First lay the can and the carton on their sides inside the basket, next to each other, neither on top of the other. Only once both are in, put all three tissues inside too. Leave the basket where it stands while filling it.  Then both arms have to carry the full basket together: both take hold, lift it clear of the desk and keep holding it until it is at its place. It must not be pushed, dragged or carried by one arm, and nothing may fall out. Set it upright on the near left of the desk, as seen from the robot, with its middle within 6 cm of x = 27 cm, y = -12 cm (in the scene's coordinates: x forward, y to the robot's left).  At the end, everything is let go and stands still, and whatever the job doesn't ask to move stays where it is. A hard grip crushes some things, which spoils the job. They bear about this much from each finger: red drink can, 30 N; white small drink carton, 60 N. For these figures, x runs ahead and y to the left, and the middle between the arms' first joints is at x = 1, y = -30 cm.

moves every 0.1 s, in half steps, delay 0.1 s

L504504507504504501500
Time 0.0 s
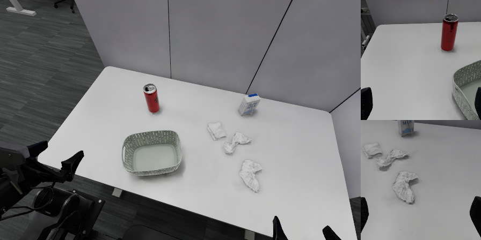C557 R568614260517548586598494483100 L422607302518550584597504476100

L509508516506506500500
L519514536513512500500
L528518552517516501500
L533520563518516505500
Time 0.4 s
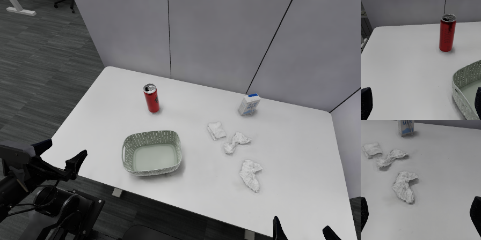C557 R568614260517548586598494483100 L424610305521548585596506473100

L536522567514514506500
L537522568510512507500
L537524568507510508500
L538524566505510509500
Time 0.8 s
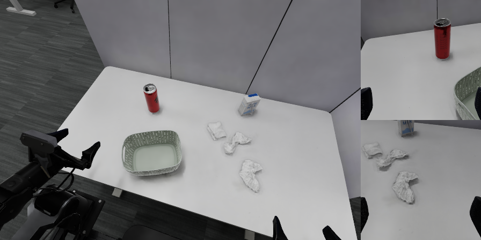C557 R568614260517548586598494483100 L429615316525544586593512466100

L537524564502510508500
L537524562502510508500
L534524561502508506500
L532524559502508506500
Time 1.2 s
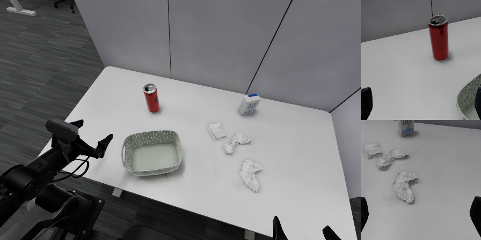C557 R568614260517548586598494483100 L435620326527547584591516462100

L532524559501508504500
L531524558503510503500
L533524557502510501500
L534524559504510499500
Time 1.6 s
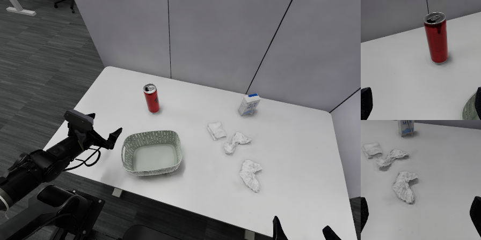C557 R568614260517548586598494483100 L439625335529549582589518458100

L534522559505510494500
L535518563508510491500
L535516563507510490500
L535518563509510487500
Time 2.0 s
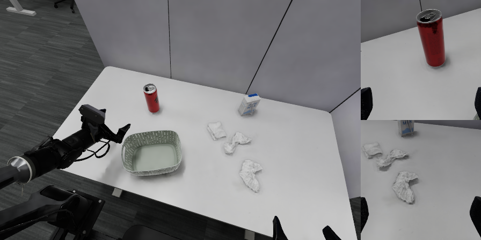C557 R568614260517548586598494483100 L444632343533550580586518453100

L535518563508510485500
L537518562509510481500
L537520562510510478500
L527510542508508483500
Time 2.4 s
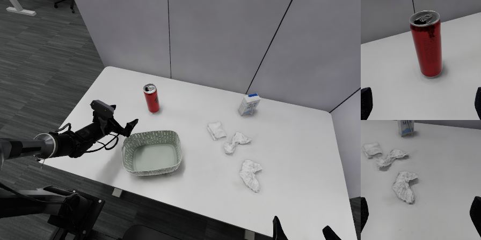C557 R568614260517548586598494483100 L449638353541546579585512449100

L524508539508506485500
L521508536508506485500
L521510538508506483500
L516504527507504488500
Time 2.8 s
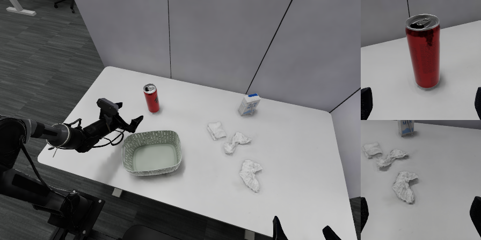C557 R568614260517548586598494483100 L452641359547541578584507446100

L515502523507504488500
L512502521507504488500
L512504521505504488500
L512502519505504490500
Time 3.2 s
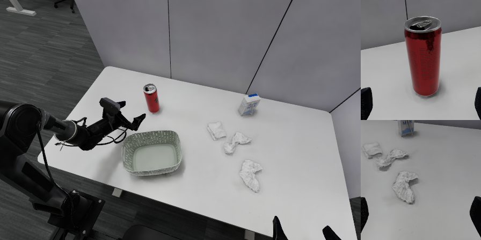C557 R568614260517548586598494483100 L454643362550537578583504445100

L511502518505504490500
L511502518505502490500
L511500518505502490500
L508498512504502493500
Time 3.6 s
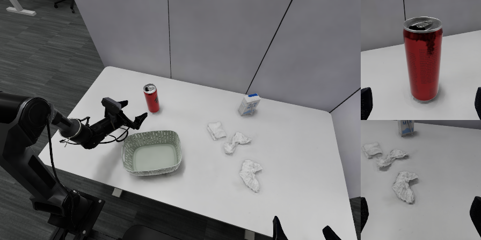C557 R568614260517548586598494483100 L456645364553534578583502444100

L505496509505502494500
L504494505
L504494505
L503494503
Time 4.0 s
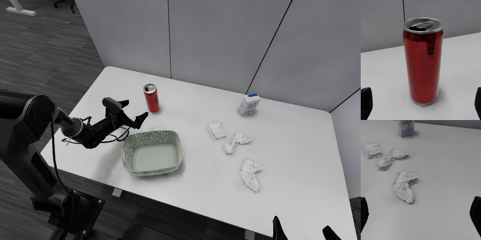C557 R568614260517548586598494483100 L456645365554532578582501443100

L503494503
L503496503
L502498501
L501498502
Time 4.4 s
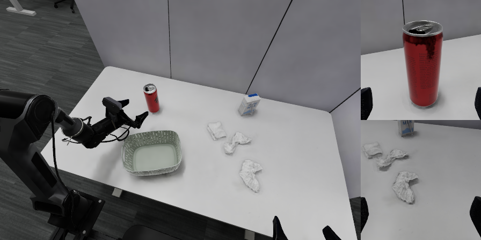C557 R568614260517548586598494483100 L456644365554531578582501443100

hold
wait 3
L506504507498500501495
L511508516498500501495
L523520535498500501491
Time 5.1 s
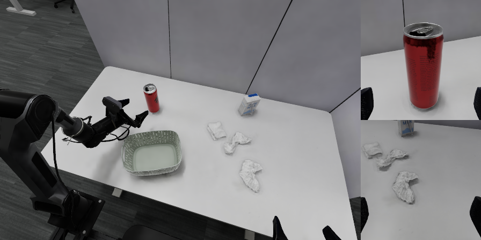C557 R568614260517548586598494483100 L457644366554530578582500443097

L536532546498500501491
L538534551500498500491
L533530549500496500491
L523522537500496500494
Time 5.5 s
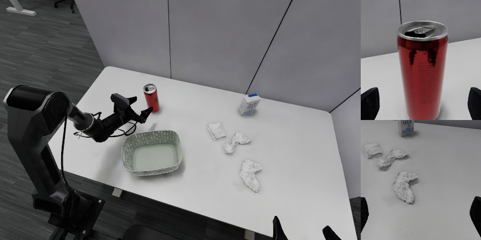C557 R568614260517548586598494483100 L462648374555529578582500442084

L522518531502498499500
L518516526
L517514522502498499500
L511508516
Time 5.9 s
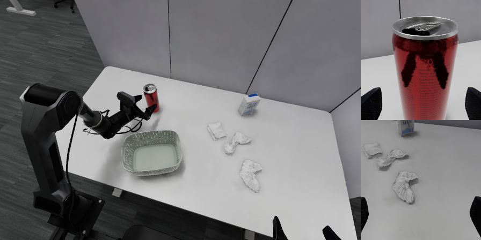C557 R568614260517548586598494483100 L466651379555528579582499443081

L510506512502498499500
L510502512504500499500
L512502513
L513502515506500498500
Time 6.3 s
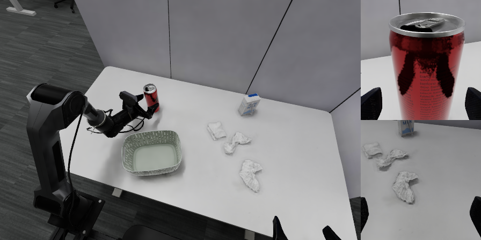C557 R568614260517548586598494483100 L467652381555527579582499443081

L515502514
L510500512
L506498507504498499495
L503498503502498499495
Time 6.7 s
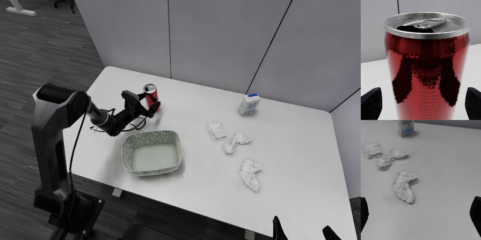C557 R568614260517548586598494483100 L469653383556525579582499443080

L502500501502498499491
L502498501502500501491
L504498501502500501491
L502498501502500501491
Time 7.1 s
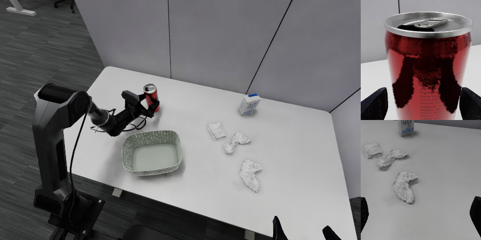C557 R568614260517548586598494483100 L469653384555524580582499443068

L502498499500500500491
L500500500500500500491
L500500500500500500491
L500500500500500500491
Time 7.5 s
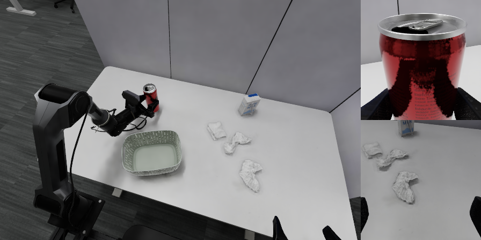C557 R568614260517548586598494483100 L469653384555524580582500443057

L500500500500500500495
L500500500500500500495
L500500500500500500495
L500500500500500500506
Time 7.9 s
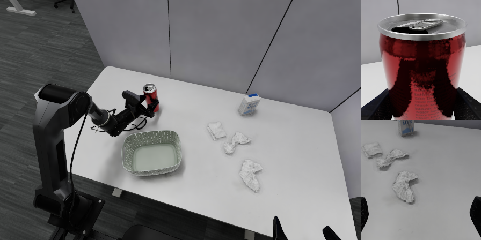C557 R568614260517548586598494483100 L469653384555524580582500443056

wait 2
L501490496499500504500
L500480494498500507500
L500456485497500518500
L500442477495502524500
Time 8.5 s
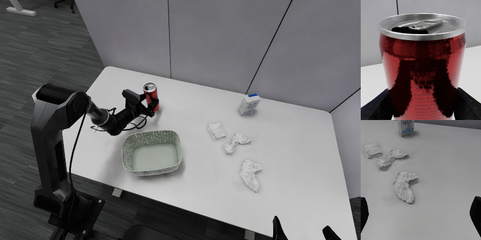C557 R568614260517548586598494483100 L469650384555525580582501443056

L499436469492502529500
L498438465491502532500
L498446457489504534500
L497450453489504534500
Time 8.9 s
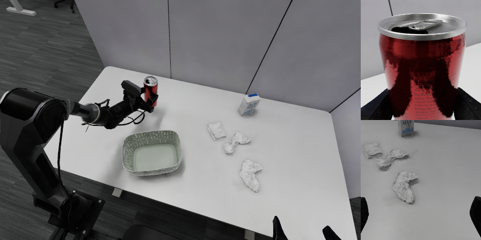C557 R568614260517548586598494483100 L470638380552534579580512442056

L497458447489504532500
L498462442489506532500
L498468436487506533500
L497470434487508533500
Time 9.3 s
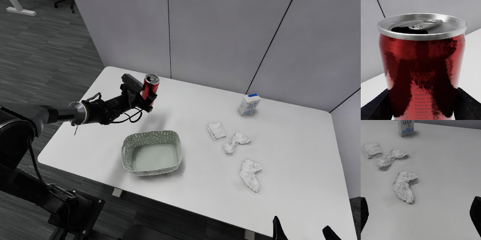C557 R568614260517548586598494483100 L470629372547545575576523439056

L498474430485510536500
L500474427487510535500
L498480423485510534500
L497486420483512534500
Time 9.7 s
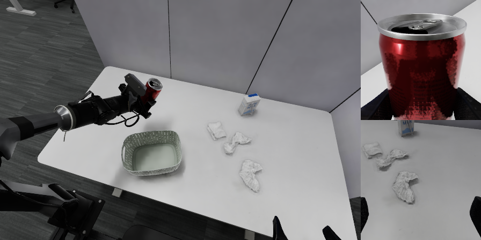C557 R568614260517548586598494483100 L471625361542559569567532432056

L497496420482514537500
L497500418480514537500
L496508422476514540500
L493512425477514542500
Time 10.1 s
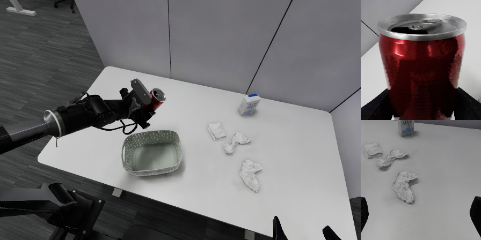C557 R568614260517548586598494483100 L472624348536573559554535424056

L492520431477514544500
L491524434476514545500
L490528443476512547500
L487532448477512548500
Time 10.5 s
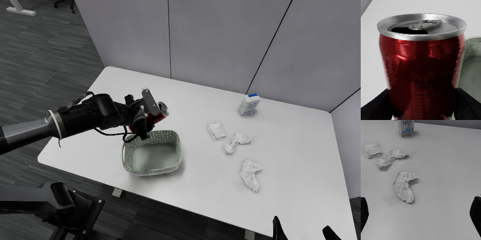C557 R568614260517548586598494483100 L473626336523586546540535415056

L487526464483508536500
L485524471487506533500
L487522477488506531500
L487522477488506531500
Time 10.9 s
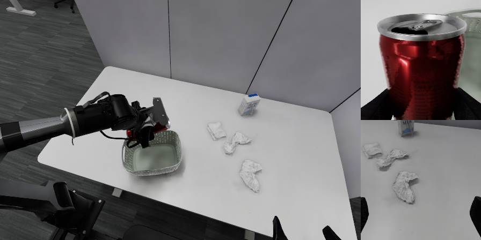C557 R568614260517548586598494483100 L473630330509593536528532410056

L487514485491506526500
L488512487492504523500
L488512487494504521500
L488514487494504523500
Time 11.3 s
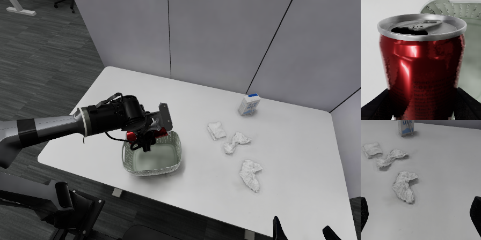C557 R568614260517548586598494483100 L473632327500595531522530407056

L488514487494502523500
L486514487492502523500
L485510490494502521500
L486506496496502516500
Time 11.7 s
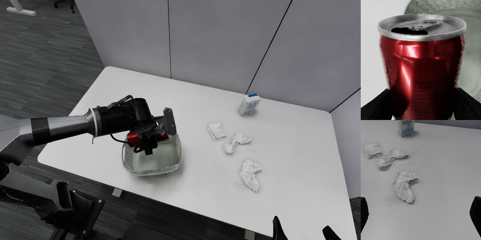C557 R568614260517548586598494483100 L473634325492596528517528406056

L487502498499500511500
L487500500500500508500
L487500500500500506500
L488500501500500506500
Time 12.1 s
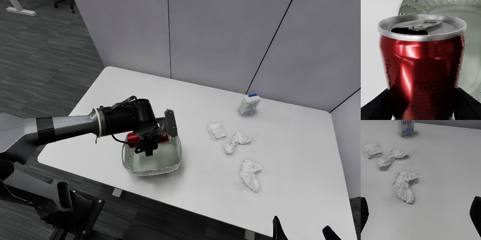C557 R568614260517548586598494483100 L473635324490596526516528405056

L490500501
L492500502
L496500501
hold
